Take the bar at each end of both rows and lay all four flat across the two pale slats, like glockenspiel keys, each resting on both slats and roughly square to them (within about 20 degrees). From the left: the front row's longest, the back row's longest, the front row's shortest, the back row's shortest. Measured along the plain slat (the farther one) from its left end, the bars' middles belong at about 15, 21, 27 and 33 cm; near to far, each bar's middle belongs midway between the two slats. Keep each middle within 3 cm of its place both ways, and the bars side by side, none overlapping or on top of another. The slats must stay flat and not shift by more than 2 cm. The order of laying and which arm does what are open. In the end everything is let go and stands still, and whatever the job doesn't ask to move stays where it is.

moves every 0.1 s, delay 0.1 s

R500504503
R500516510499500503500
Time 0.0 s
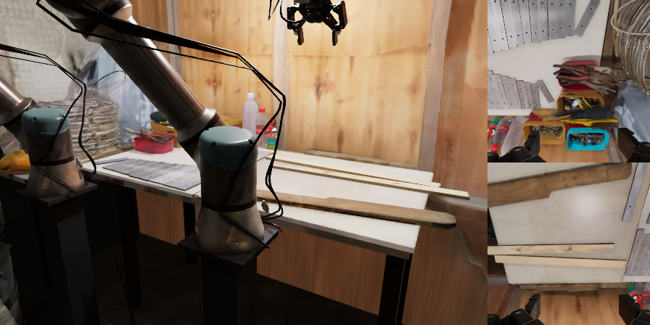C517 R550497496522588542414497550088 L394493587525587543413501549088

R499534521497500507500
R495557535494500512500
R486581549491500515500
R472604560488501517500
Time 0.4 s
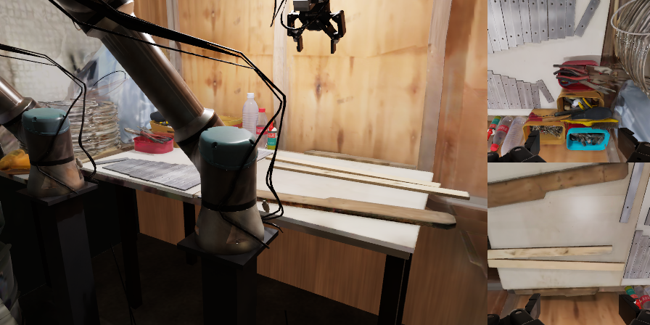C517 R550504501517590541414494550088 L394493587525587543413501549088

R474587549489501513500
R459601552487501513500
R442613552484501512500
R450592540487501509500
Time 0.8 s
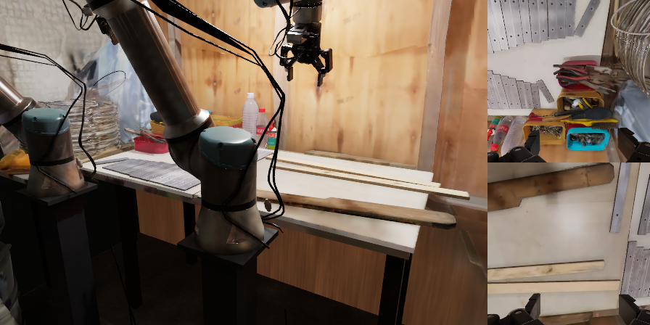C517 R544526514506595532415488552088 L394493587525587543413501549088

R433605538484501508500
R420612531483501506500
R433590522486501504500
R423596515485500502500
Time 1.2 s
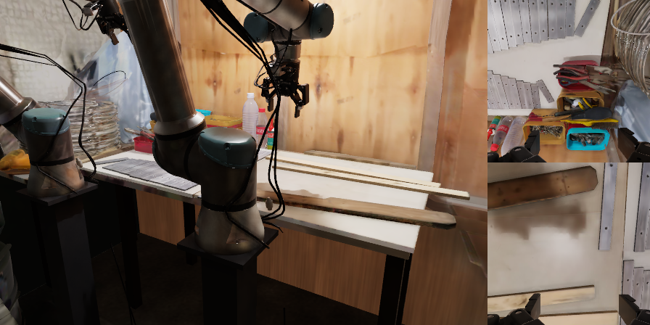C517 R529551524499598520417488554088 L394493587525587543413501549088

R419594505485500500500
R417593497485500498500
R424584491487500497500
R440565489490500497500
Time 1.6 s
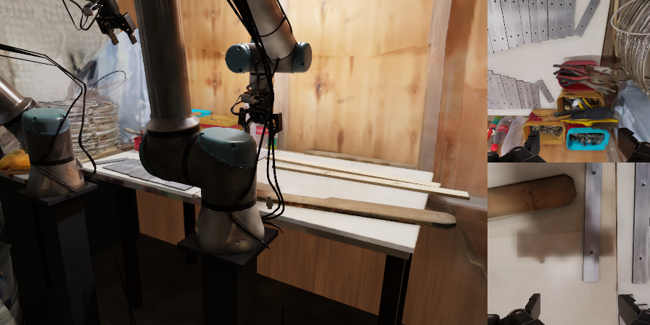C517 R510574526498600507417494555088 L394493587525587543413501549088

R460543491493500498500
R476525494496500499500
R488513496
R494506498
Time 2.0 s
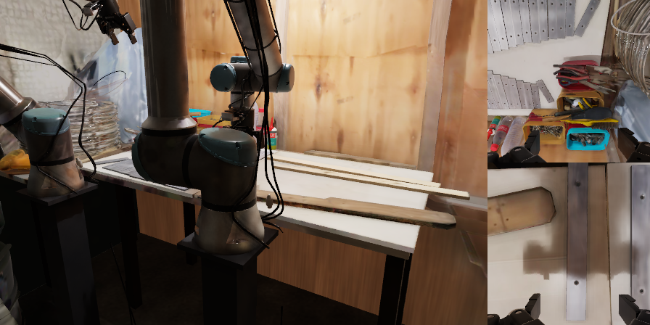C517 R499586524500600501417499555088 L394493587525587543413501549088

R497503499
R499502499
hold
hold
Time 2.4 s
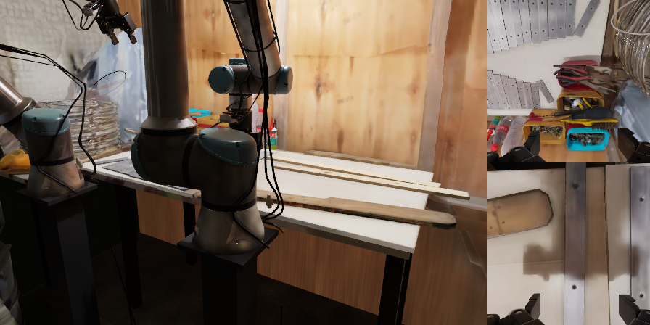C517 R498587524500600500417500555088 L394493587525587543413501549088

hold
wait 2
R498503496500500500460
R496507492500501500460
R494510489500501500460
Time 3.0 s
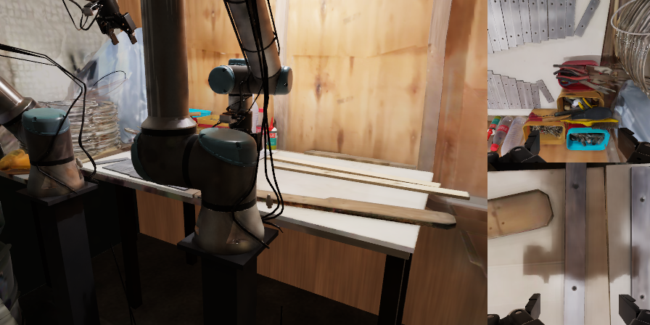C517 R497588524500600500417500555087 L394493587525587543413501549088

R493513487
R492514486500501500473
R492514485500501499488
R493516487
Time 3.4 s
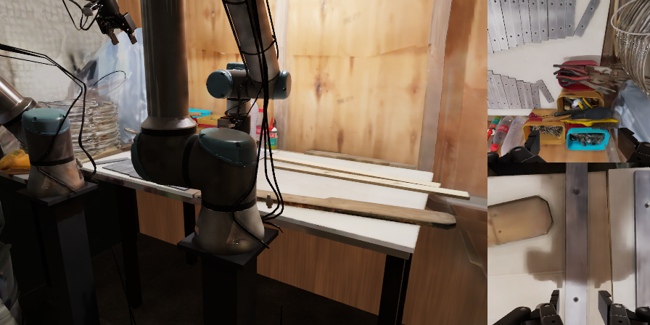C517 R496591521500600499417500556048 L394493587525587543413501549088

R494517489
R495517492
R497517494
R498516496
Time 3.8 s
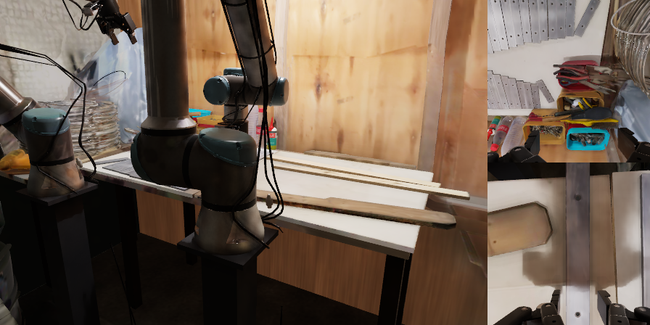C517 R494595518500600499418501557046 L394493587525587543413501549088

R499514498
R499512499
R499509500
R499507500
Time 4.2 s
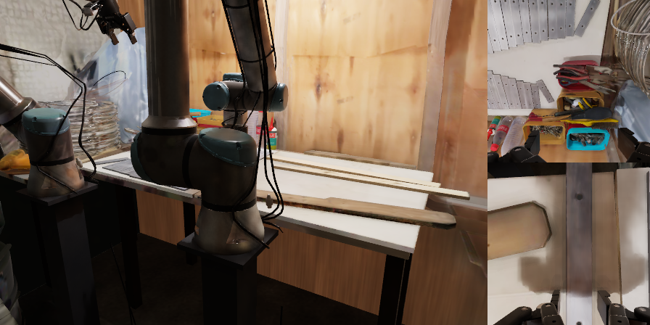C517 R494598517500600499418501557046 L394493587525587543413501549088

R500505500
R500503500
R500502500500500500460
R500501500500500500460
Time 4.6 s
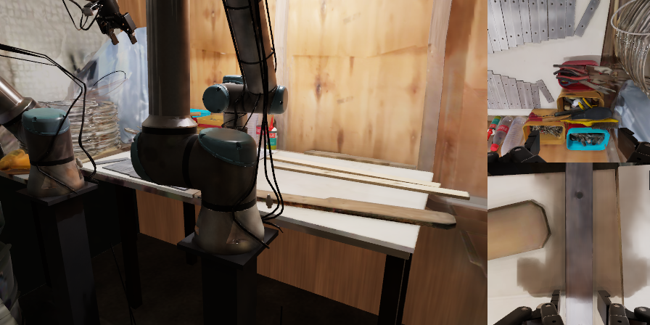C517 R494599517500600499418501557046 L394493587525587543413501549088

R500501500500500500460
hold
R500500500500500500470
R500500500500500501472
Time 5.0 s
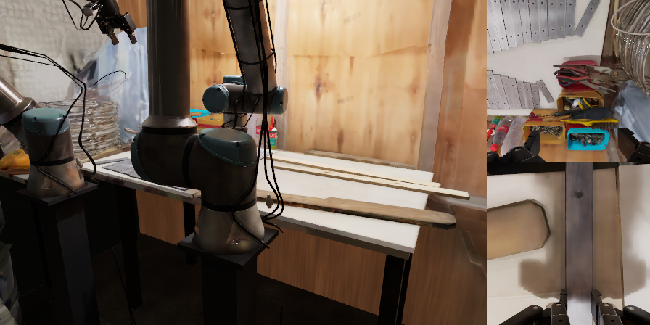C517 R494600517500600500418501557029 L394493587525587543413501549088

R500500500500500501472
R500500500500500501472
R499495500
R499490499
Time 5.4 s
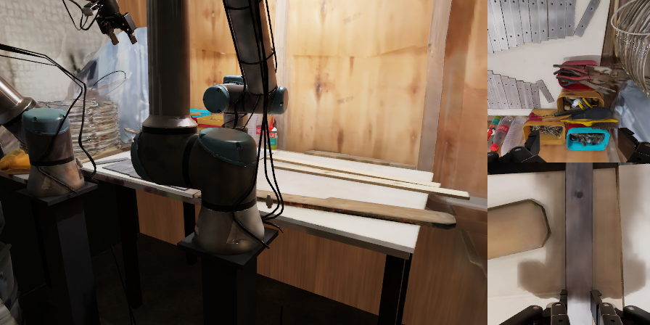C517 R494600517500600500418500557029 L394493587525587543413501549088

R499484499
R500478501
R500475502
R501478502
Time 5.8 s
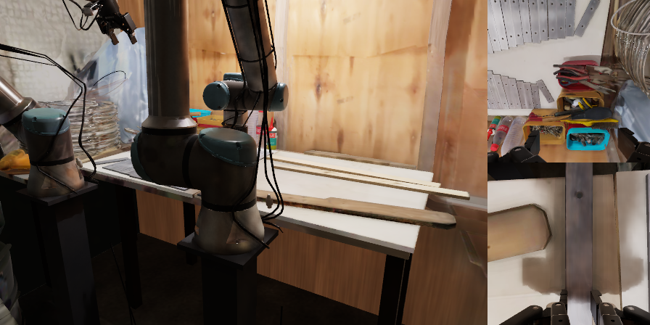C517 R494597517500600499418500557029 L394493587525587543413501549088

R500483502
R500489501
R500493501
R500496501
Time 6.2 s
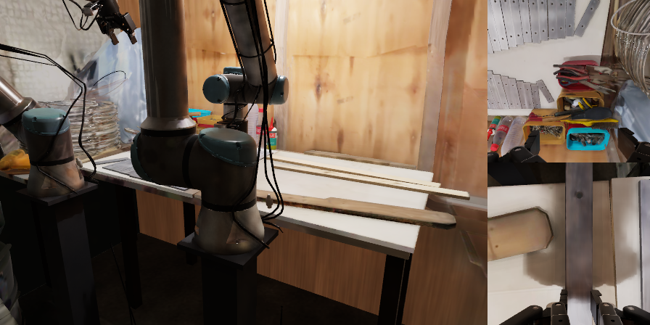C517 R494593517500600499418500557029 L394493587525587543413501549088

R500497502
R501497502
R501498502
R500498501
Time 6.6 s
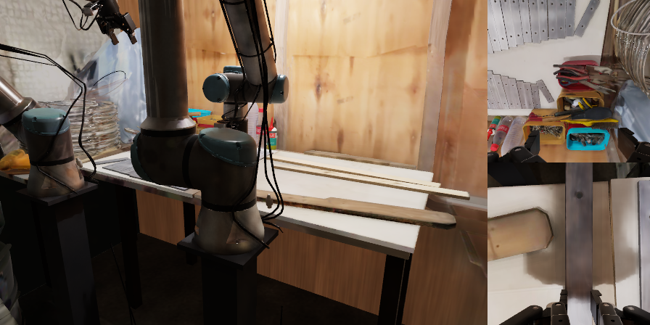C517 R494592517500600499418500557029 L394493587525587543413501549088

hold
hold
R504499505
R515497519
R532494539
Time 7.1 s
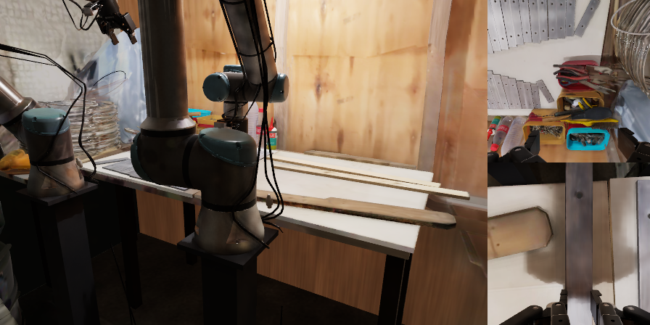C517 R494592518500600500418500557029 L394493587525587543413501549088

R553492561500499500490
R574492580
R594493594500498500490
R578496575
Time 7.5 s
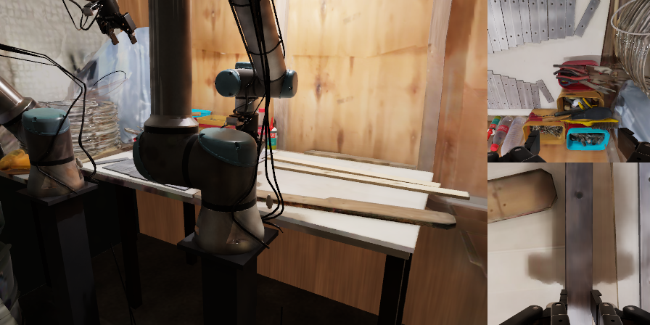C517 R505589531500600500417500556029 L394493587525587543413501549088

R589500577
R596504575500498500490
R606508575
R585508558
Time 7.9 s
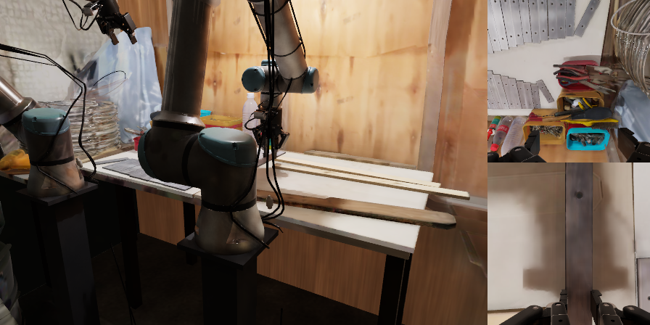C517 R527588550500600500417500555029 L394493587525587543413501549088

R582511551499498500490
R572511541
R559511531
R542509521
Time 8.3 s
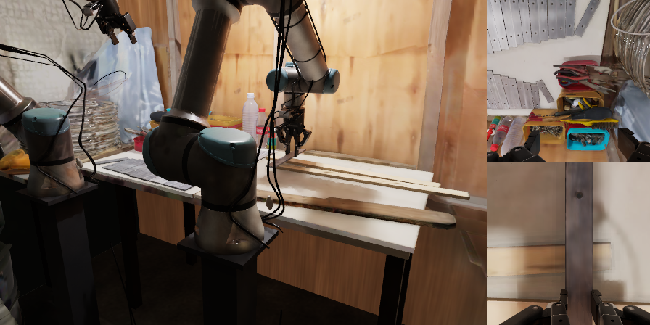C517 R547590564500600500416500554029 L394493587525587543413501549088

R526507512
R514505506
R507504502
R503503500
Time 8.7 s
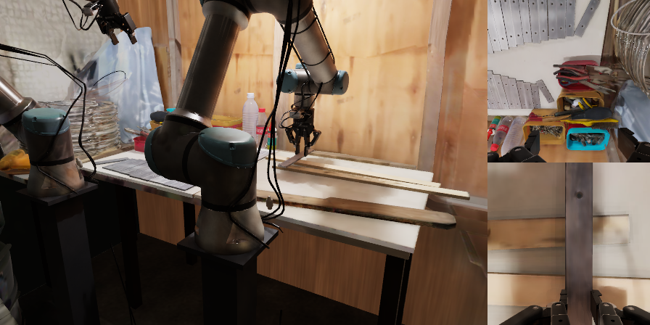C517 R555591568500600500415500553029 L394493587525587543413501549088

R501503499
R500502499
hold
hold
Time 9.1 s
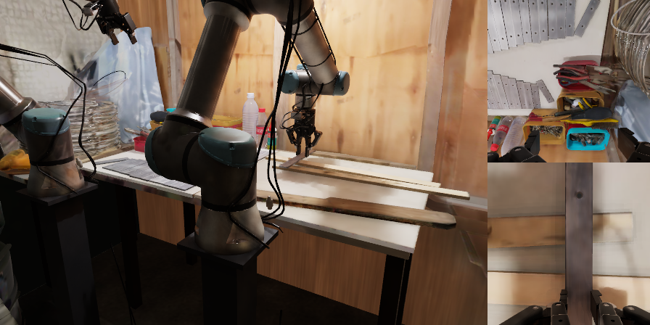C517 R556592568500600500415500553029 L394493587525587543413501549088

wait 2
R499505500
R499509500
R499511500
R499513500
R499512500
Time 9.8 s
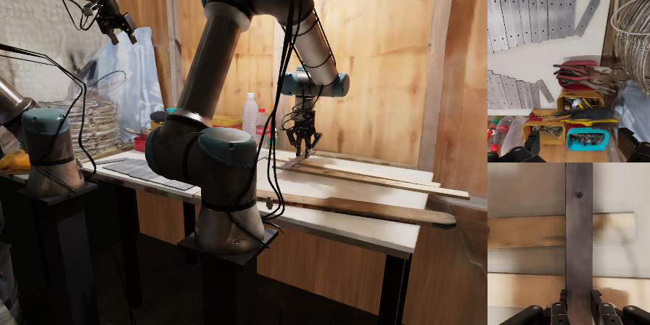C517 R556593568500600500415500553029 L394493587525587543413501549088

R499510500
R499507500
R500505500500500500517
R500503500500500500517
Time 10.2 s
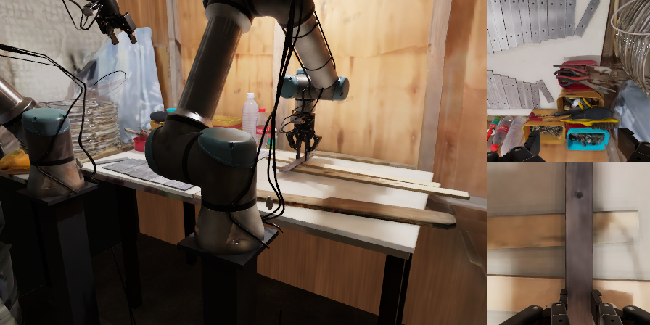C517 R556596568500600500415500553029 L394493587525587543413501549088

R500501501500500500517
R500501501500500500517
R500494500500500500511
R500488500
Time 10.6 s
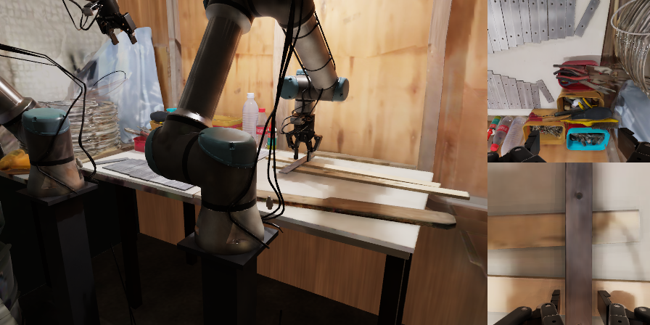C517 R556596568500600500415500553046 L394493587525587543413501549088

R500482500
R500476501
R500474501
R500479501
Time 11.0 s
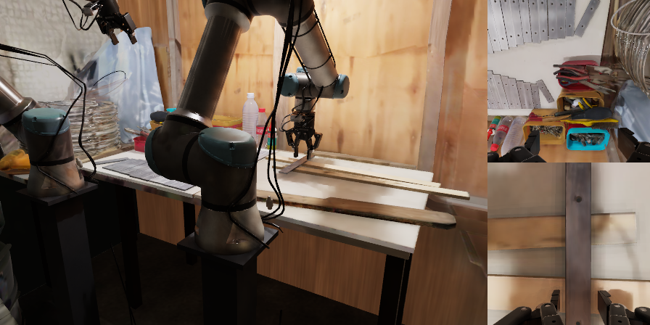C517 R556594567500600499415500553046 L394493587525587543413501549088

R500484501
R500489501
R501493501
R501495501
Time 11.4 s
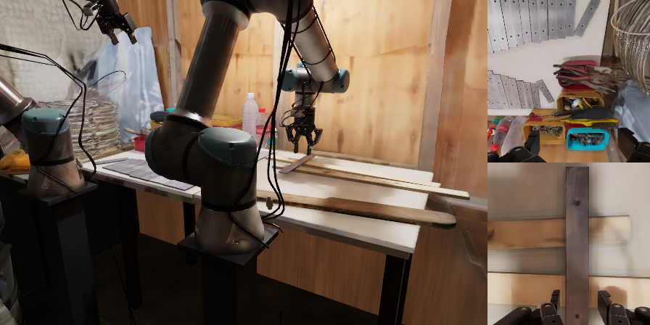C517 R556590567500600499415500553046 L394493587525587543413501549088

R501498501
hold
hold
hold
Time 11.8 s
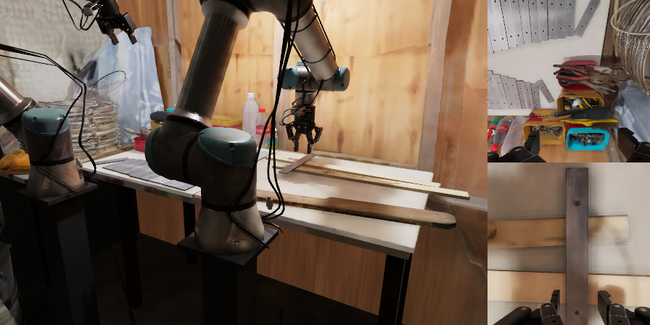C517 R556589568500600500415500553046 L394493587525587543413501549088

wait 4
R499502499
R499502499
hold
hold
hold
